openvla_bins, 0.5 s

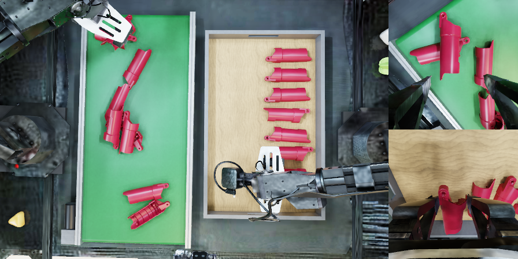R 207 118 814, 29 4 96, 2 -100 3, 40. L -198 -233 737, 7 -8 99, 86 51 -2, 64. Camera 885, -3 -3 -100

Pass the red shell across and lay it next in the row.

131 128 142 129 128 128 1 126 127 128 128 130 129 251
